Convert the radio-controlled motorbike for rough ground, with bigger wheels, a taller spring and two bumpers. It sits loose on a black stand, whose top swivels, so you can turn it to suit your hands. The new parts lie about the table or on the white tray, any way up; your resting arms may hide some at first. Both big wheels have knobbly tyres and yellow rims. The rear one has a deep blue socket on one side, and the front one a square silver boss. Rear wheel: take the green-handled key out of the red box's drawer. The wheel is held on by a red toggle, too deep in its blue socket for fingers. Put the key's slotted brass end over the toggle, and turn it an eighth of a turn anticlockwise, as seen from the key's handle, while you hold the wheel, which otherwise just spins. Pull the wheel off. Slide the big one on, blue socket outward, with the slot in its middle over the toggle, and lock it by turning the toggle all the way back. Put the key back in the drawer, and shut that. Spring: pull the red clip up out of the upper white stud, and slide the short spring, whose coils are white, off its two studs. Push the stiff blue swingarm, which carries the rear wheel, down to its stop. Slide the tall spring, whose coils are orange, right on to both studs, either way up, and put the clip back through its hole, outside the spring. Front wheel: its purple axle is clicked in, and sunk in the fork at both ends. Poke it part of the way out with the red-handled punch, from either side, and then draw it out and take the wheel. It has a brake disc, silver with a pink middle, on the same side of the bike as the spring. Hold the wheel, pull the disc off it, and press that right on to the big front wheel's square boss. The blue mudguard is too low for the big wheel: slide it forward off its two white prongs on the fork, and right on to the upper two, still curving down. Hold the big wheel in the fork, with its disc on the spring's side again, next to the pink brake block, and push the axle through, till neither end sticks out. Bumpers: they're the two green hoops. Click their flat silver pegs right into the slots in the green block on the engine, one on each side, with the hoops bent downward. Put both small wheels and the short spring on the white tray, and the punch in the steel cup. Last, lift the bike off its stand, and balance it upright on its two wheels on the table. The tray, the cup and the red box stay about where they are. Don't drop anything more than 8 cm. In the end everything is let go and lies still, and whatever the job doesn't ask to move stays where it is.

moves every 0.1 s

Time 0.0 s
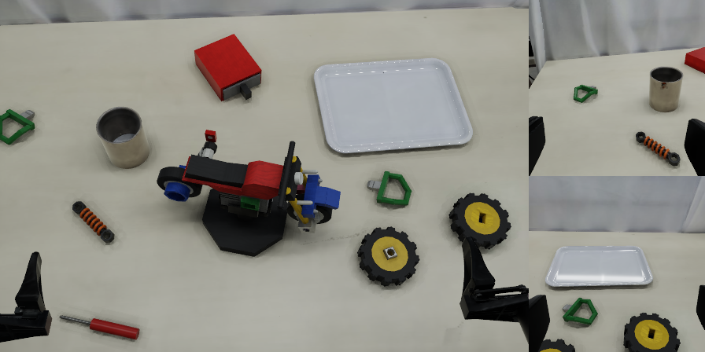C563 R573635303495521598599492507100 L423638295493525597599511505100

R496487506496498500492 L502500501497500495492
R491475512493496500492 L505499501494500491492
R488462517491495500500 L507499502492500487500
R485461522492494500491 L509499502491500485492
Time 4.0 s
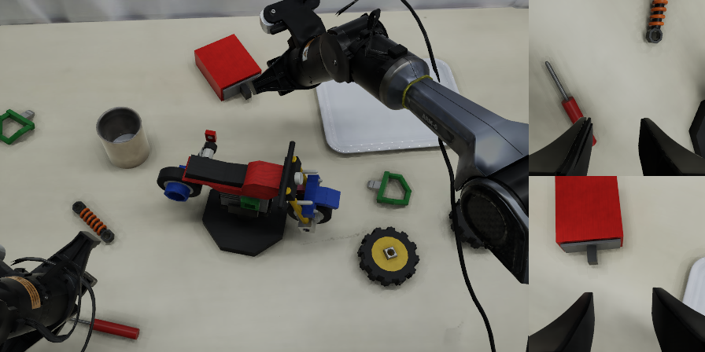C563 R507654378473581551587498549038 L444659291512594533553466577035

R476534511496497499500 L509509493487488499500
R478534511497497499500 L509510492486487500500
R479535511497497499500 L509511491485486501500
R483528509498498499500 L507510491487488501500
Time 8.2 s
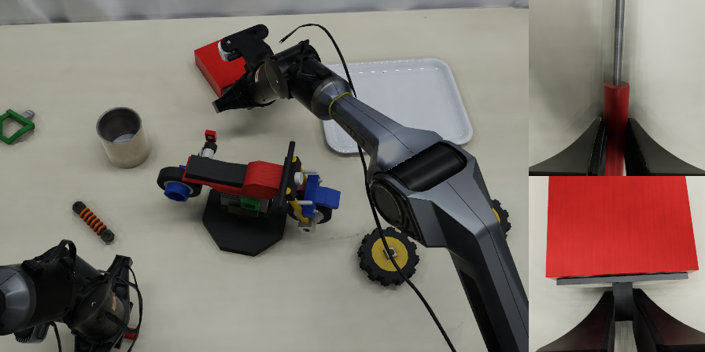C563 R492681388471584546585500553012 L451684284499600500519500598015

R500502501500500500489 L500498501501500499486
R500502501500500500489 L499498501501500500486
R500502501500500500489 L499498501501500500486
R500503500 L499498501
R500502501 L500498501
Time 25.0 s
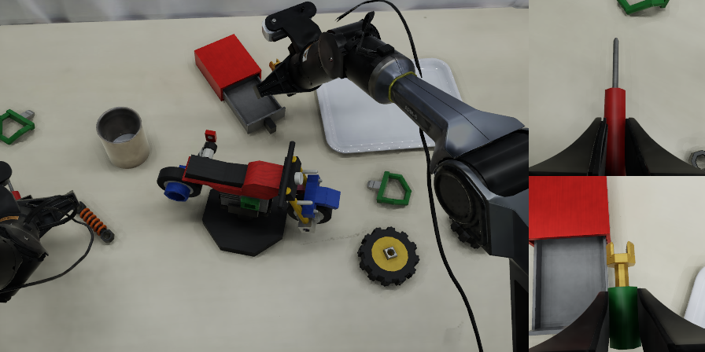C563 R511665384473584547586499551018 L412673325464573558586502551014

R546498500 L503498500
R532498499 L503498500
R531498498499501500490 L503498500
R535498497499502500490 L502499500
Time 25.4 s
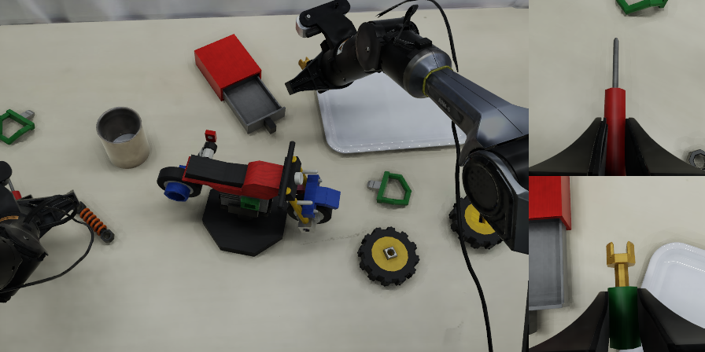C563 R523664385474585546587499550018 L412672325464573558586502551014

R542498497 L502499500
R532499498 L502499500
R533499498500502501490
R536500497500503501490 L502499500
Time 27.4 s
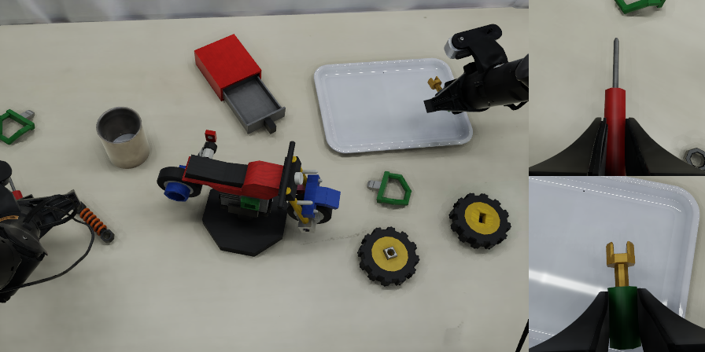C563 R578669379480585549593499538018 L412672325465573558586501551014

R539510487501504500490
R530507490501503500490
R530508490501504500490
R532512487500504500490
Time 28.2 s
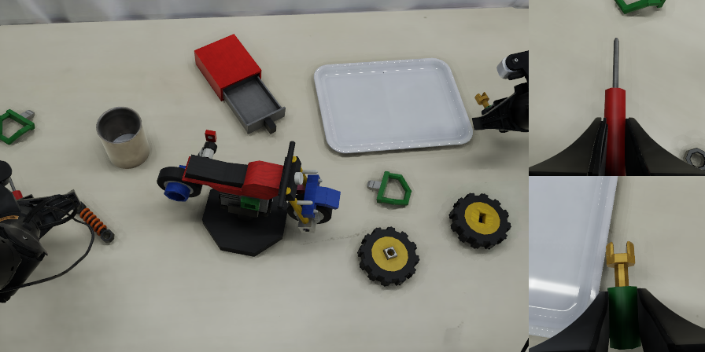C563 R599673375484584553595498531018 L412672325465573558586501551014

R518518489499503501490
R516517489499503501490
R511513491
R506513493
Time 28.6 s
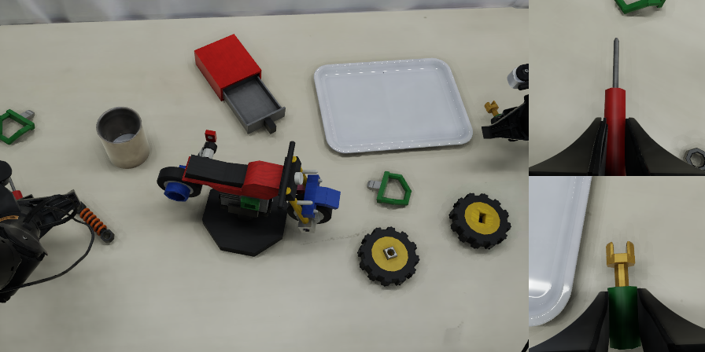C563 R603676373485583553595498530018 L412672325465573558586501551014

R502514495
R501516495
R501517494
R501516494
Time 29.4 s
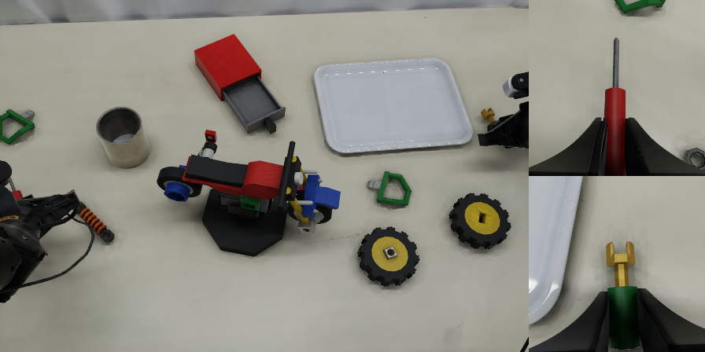C563 R604681373485583553595498530018 L412672325465573558586501551014

R501507495
R501507495
R501507494
R501506495
R501506495
R501506495
R501506495
R501506495
R501506495
R500505495
R500504496
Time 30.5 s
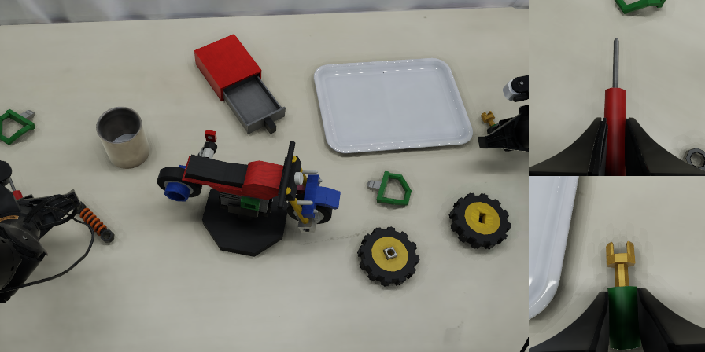C563 R604682372485584553596499529019 L412672325465573558586501551014

R500502498
R500502498
R500502498
R500502498
R500502498
R500502498
R500502498
R500502499
R500502499
R500501499
R500501499499500500518 L512491500503503498490
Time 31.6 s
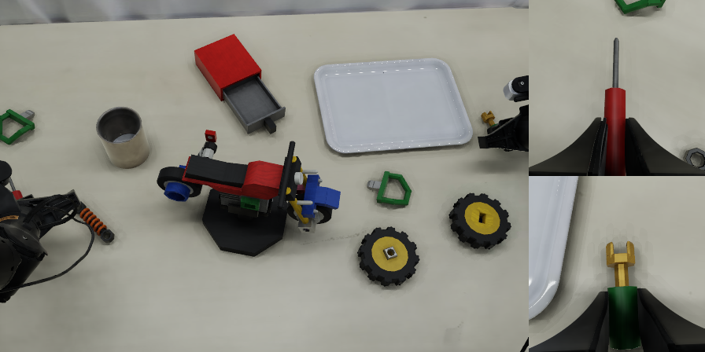C563 R604682372485583553596499529020 L413672325465573559586500550015

R500501499499500500518 L525482500507506497490
R500501499499500500514 L534477499509509496490
L525486497506507497490
L524486495506507496490
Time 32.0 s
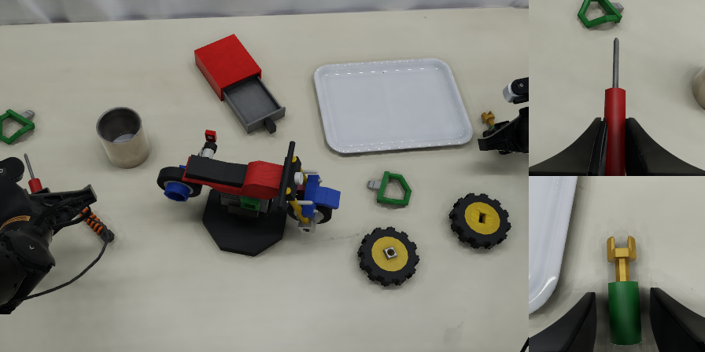C563 R604683371485584552596499529036 L422665326474568568590492543015

L528484493507508495490
L535480492508510494490
R500488499 L537480490508511494490
R500477496 L537481489508511493490
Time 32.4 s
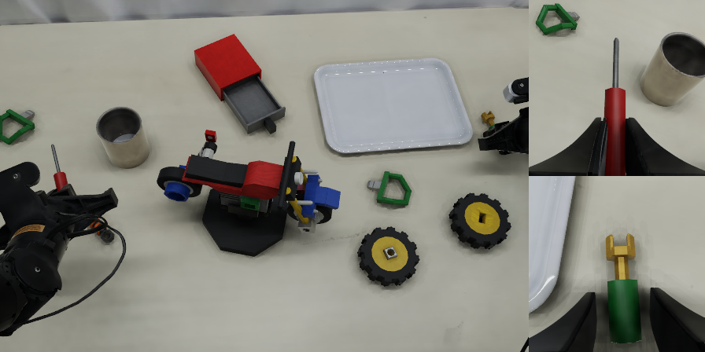C563 R604682371486584552596499528036 L434658325487563577594482530015

R500468494 L535482488507510492490
R493463493501500501500 L535483486507510492490
R485463493501500503500 L535483484507511492490
R480466493501500504500 L533485484506510492490
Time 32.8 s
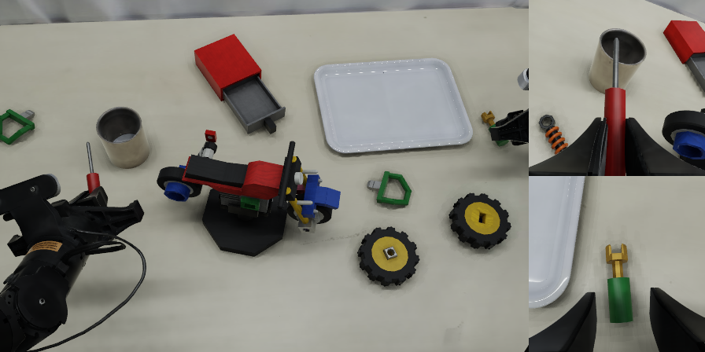C563 R605672369487584553597498526036 L447651321503556583594471516015

R469470496499499506500 L532486483505510491490
R460474499498499507500 L532487483504510491490
R453477501497499508500 L532488482503510491490
R463482501498498506500 L522493487502507494490
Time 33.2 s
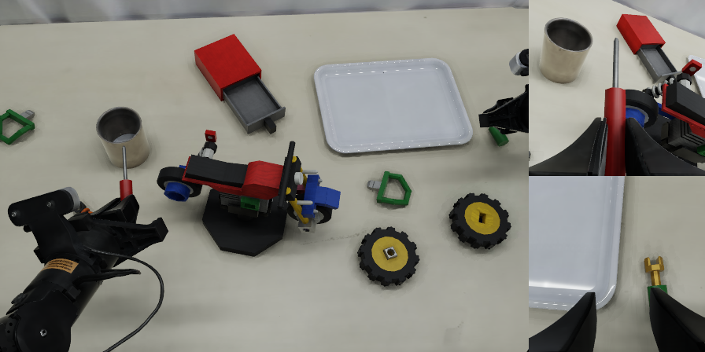C563 R594664369482584552597505525036 L458647316520551584592461503015

R463483500498499506500 L522494485501507494490
R460482500497499506500 L527494483500508493490
R456479501496499507500 L532493480500510492490
R464482501497499505500 L524495485500507494490
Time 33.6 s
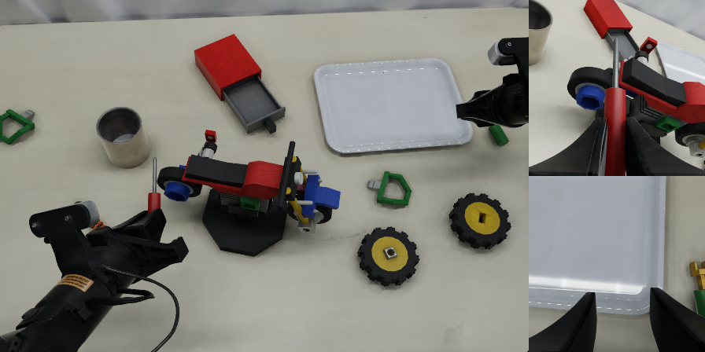C563 R583661368477585547596513524036 L468645311532549581588453494015

R463481499497499505500 L525495485500507494490
R460479498497499505500 L530495483499508494490
R456477499497500506500 L536496480498509493490
R465480499498499505500 L527498486498506495490
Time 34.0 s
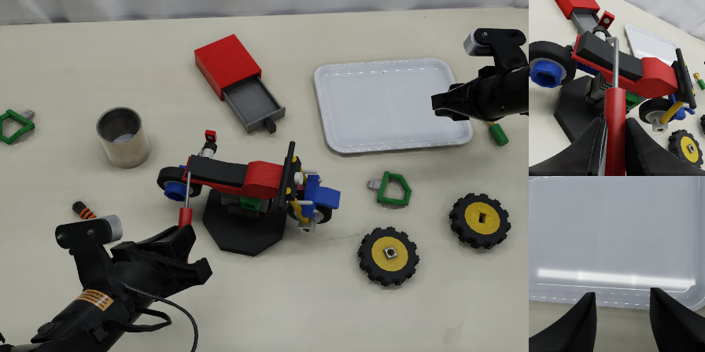C563 R571657366473586543596519522036 L478643305544548576583446486015

R465481497497500504500 L527504486497505498490
R462480495496500504500 L530507484496506499490
R457478493495501504500 L535509481495507499490
R465481494496500503500 L527508486496505499490
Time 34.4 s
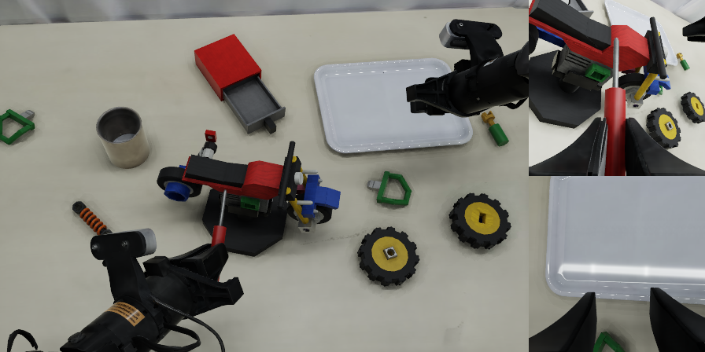C563 R560654364470588538595524519036 L488644300551550570580443482015

R465481492496501503500 L526512486496504501490
R463480490495501503500 L528517485496503502490
R459478488495502503500 L533520483496504503490
R466481491496501502500 L524516488497502502490
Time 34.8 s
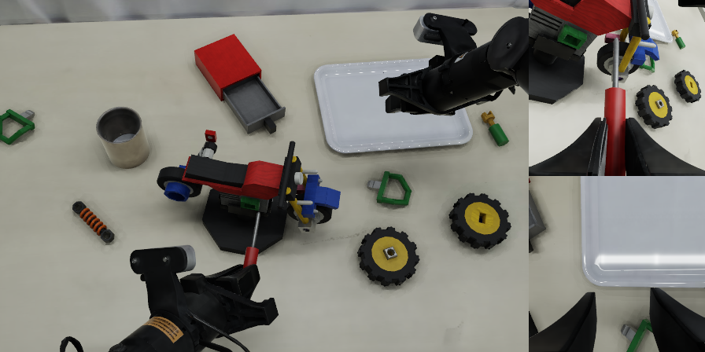C563 R549650361469589533595528515036 L498649295553554565580443482015

R467481488496502502500 L523519489497502503490
R465480486495502502500 L523525488497501504490
R461478483495503502500 L527530486496502505490
R468481486496502501500 L520523490497501504490
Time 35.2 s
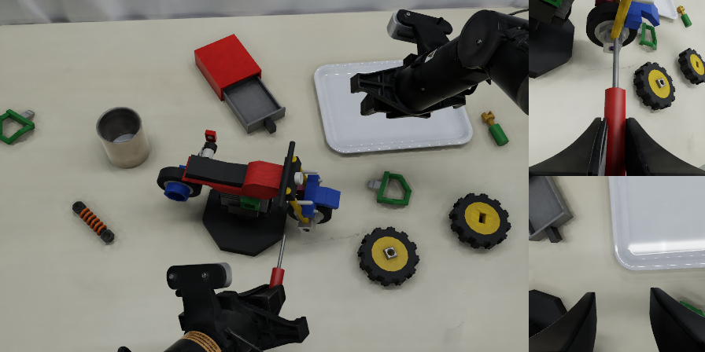C563 R539647356469591528595530509036 L506656291553559561582445483015

R469481484496503501500 L516522493498500504490
R468480481496504500500 L515524495499500505490
R465477479495506500500 L516528495498500505490
R472480483497504500500 L511522497499500504490
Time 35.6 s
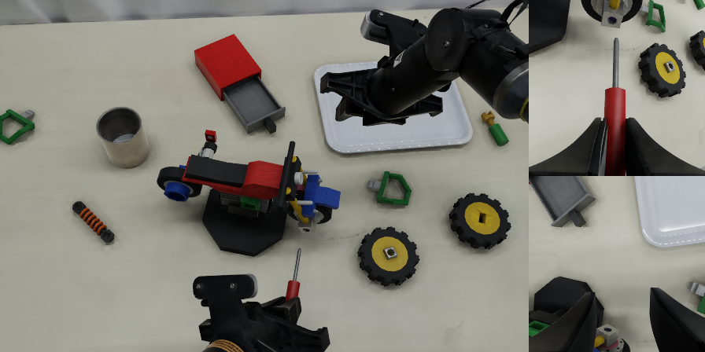C563 R529643350471593524596530502036 L511664289550564559584448484015

R473479481497505500500 L508513505
R471479478497505500500 L506507513
R469477475497508499500 L507505518
R475480480498505500500 L505506515
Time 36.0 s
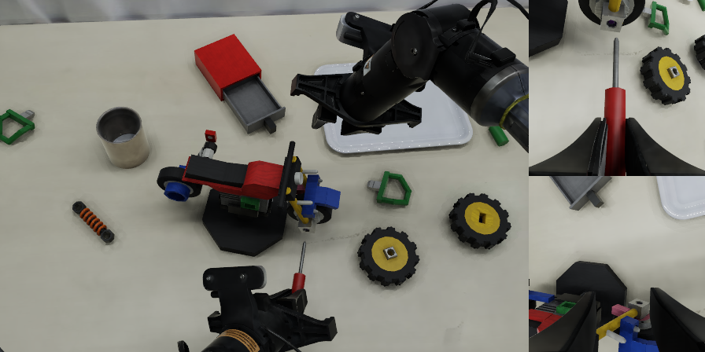C563 R521639343474594522596528493036 L513665293549563559584449485015

R478482481498506500500 L503506507
R480483482499505499500 L501506502
R482484483499506499500 L501506499
R483485484500505500500 L501505499
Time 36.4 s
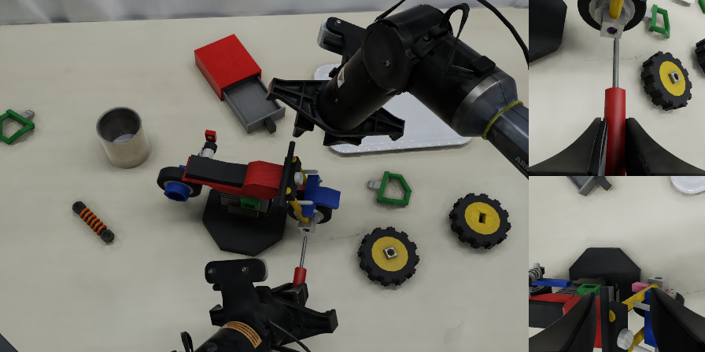C563 R515636338477595521595526486036 L513665294549564559584449485015

R489487490500503500500 L500505499
R493493495 L500505499
R495498498 L500505499
R495501500 L500505499
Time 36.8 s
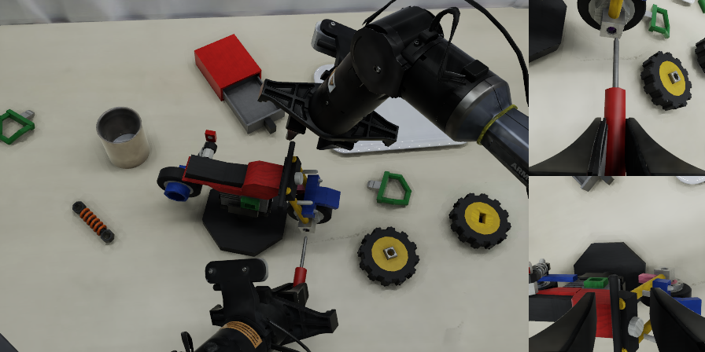C563 R513635336477595521595526483036 L513665294549564559584449485015

R495504500 L500505499
R494506501 L500505499
R494508501 L500505499
R494508501 L500505499
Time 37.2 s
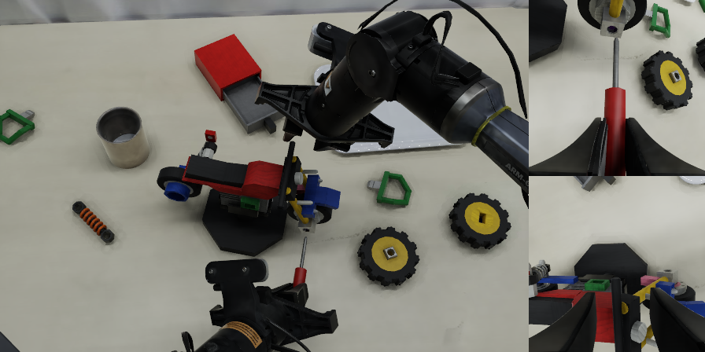C563 R512637337477595521595526483036 L513666294549564559585449485015

R495506500 L500504499
R496503499 L500504499
R497501499 L500504500
R497500499 L500504500
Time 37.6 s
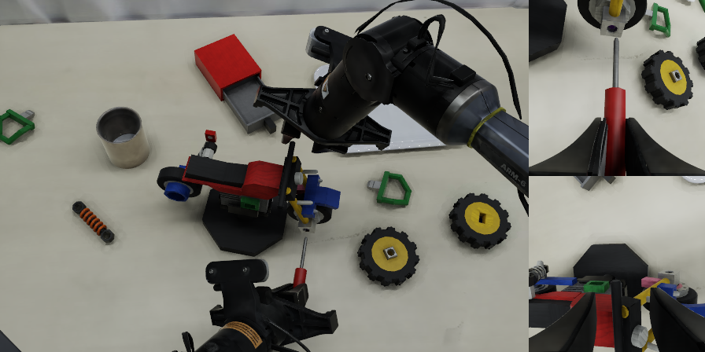C563 R512638337477595521595526483036 L513666294549564559585449484015

R497500499 L500503500
R497500499 L500503499
R497499499 L500503499
R497499499 L500503499
R497499499 L500503500
R497500499 L500503500
R497499499 L500503500
R497499500 L500503499
R498499500 L500503499
R498499500 L500503500
R498499500 L500503500
R498500500 L500503500
R496505501501500500500 L500503499
R495510502 L500503499
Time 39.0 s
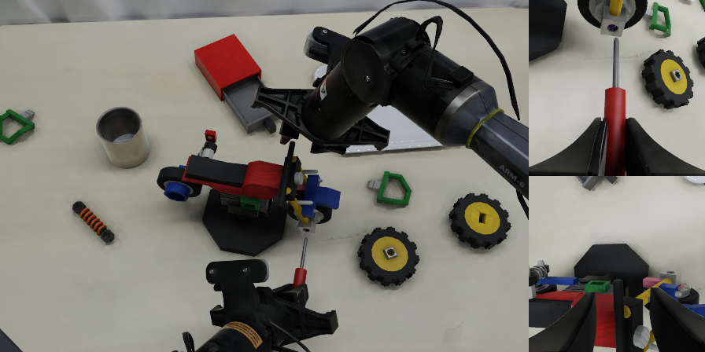C563 R511639337477595522595527484036 L513666294549564559585449484015

R495511503 L500503500
R495512503 L500503500
R496510502 L500502500
R496509502 L500502499
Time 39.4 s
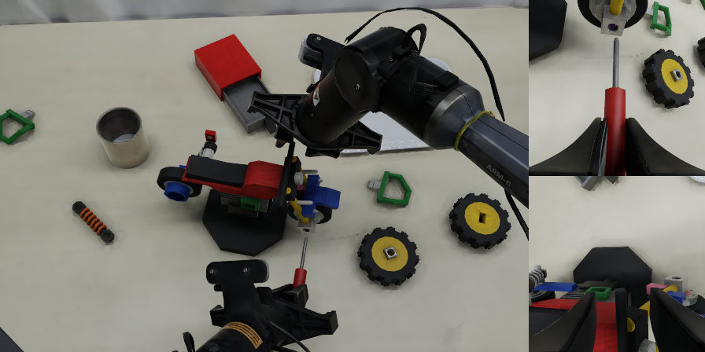C563 R510642338477595522595526483036 L513666294549564559585449484015

R497508501 L500502499
R497508501
R497508501
R497506501500500501464
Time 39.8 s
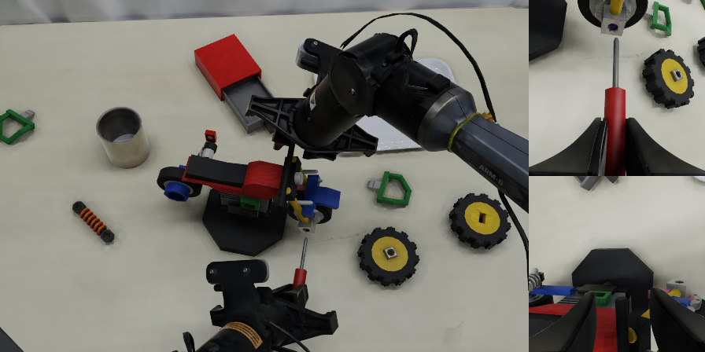C563 R509645338477595522595527483028 L513666294549564559585449484015

R498503500500500501464
R498501500500500500479
R499501499500500500493
R499501499500500500493
R499501499500500500493
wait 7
L500500503
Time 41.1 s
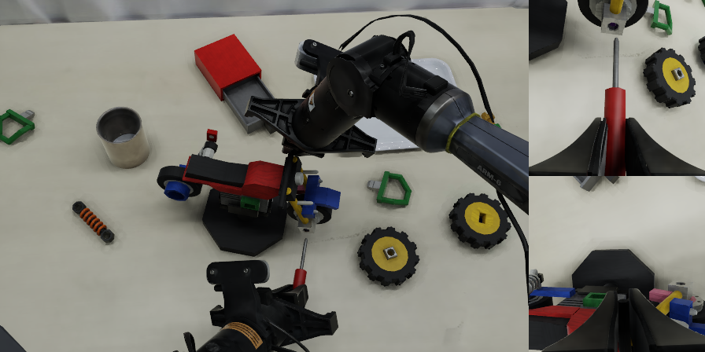C563 R509645338477595523595527483008 L513666294549564559585450484015

L500500506499500499490
L500500508
L499500508498499499490
L500499505
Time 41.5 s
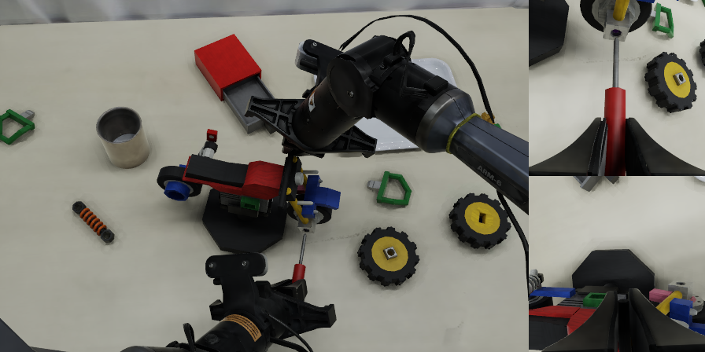C563 R509645338477595523595527483008 L513667296549565558585449485015

L500499502
L501498501
L501498500
L501498500
L501498501
L501498501
L501498501
L501498500
hold
L501498501
L501498501
L501498501
L502498505
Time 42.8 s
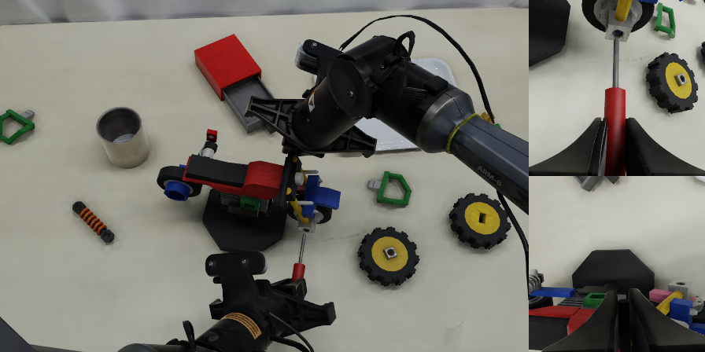C563 R509645338477595523595527483008 L513667297549565558585449485015

L503498508
L503498511
L504499512
L503499508
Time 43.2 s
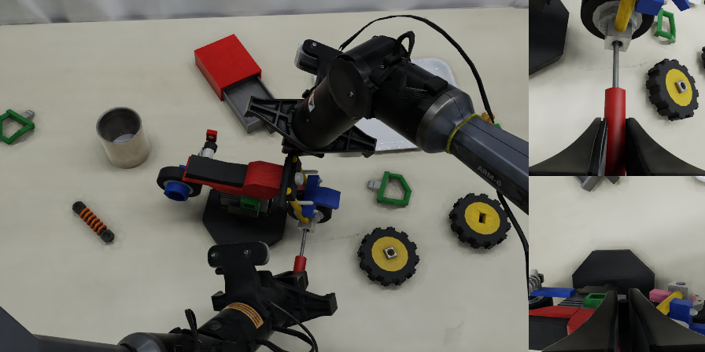C563 R509645338477595523595527484008 L514667299549565557585449485015

L503499509
L503498510
L503497511
L503497511
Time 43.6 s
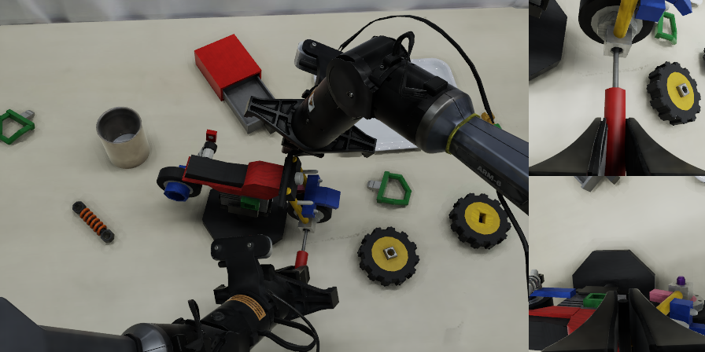C563 R509645338477595523595527484008 L514667301549566557585449485015

L503497511
L503497511
L502497508
L501497506
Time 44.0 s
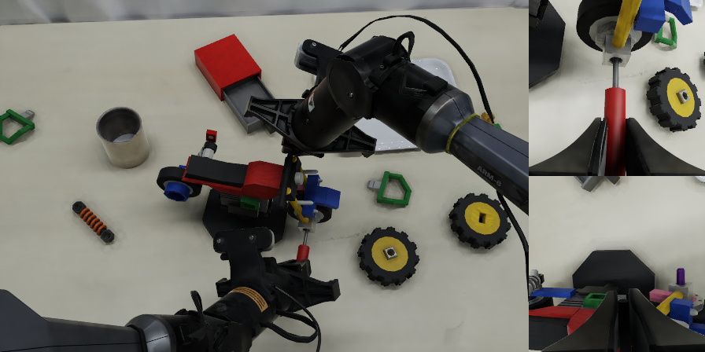C563 R509645338477595523595527484008 L515667303549566557585449485015

L501497505
L501497504
L501497504
L501497504
L500497504
L501497504
L500497504
L500497504
L501497504
L500497504
L500497504
L501497507
L502497510
L502497509
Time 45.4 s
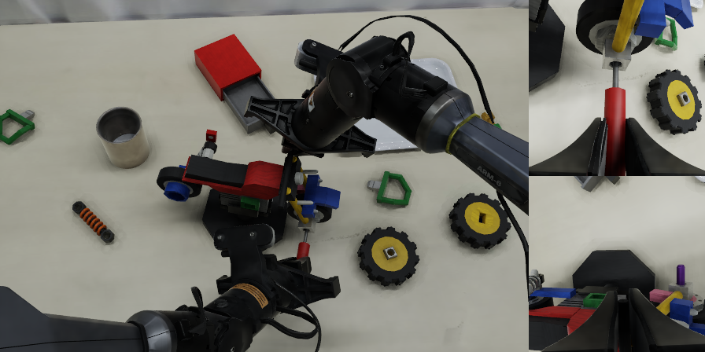C563 R509645338477595523595527484008 L515667304549566557585449485015

L501497507
L501497505
L501497504
L501497504
L501497504
L500497504
L500497504
L500497504
L501497504
L500497504
L500497504
L500497504
L501497503
R500500500500500500527 L498498489
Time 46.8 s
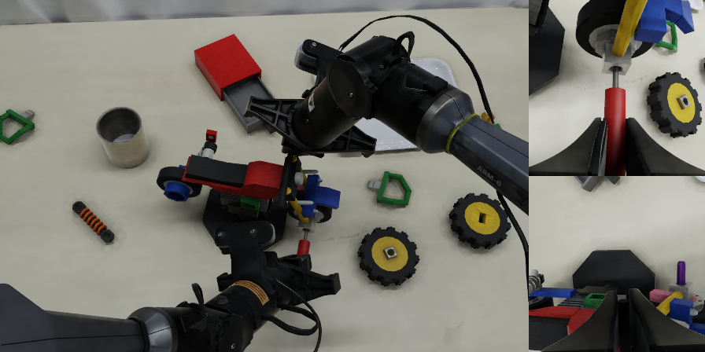C563 R509645338477595523595527484011 L515667305549566557585449485015

R500500500500500500527 L495498473
R500499501500500500519 L494499474
R499495503 L493489472501500497490
R499493503 L494479471501501495490
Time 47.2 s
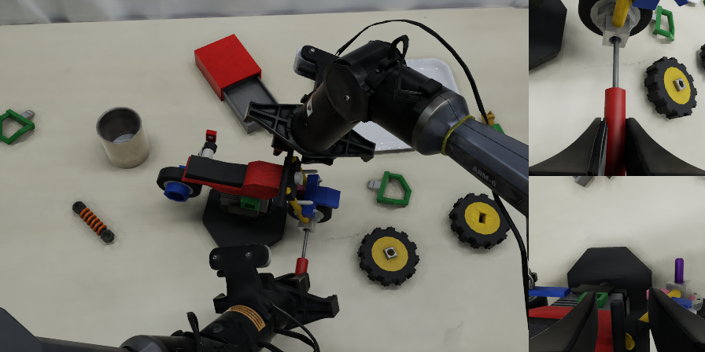C563 R509647338478595521595525483034 L514666297550565557584448485015

R503480499 L494458474502502488490
R506466496 L495441481502502483490
R509463497503497501500 L493440489501500482490
R509464501505495502500 L491445493499499482490
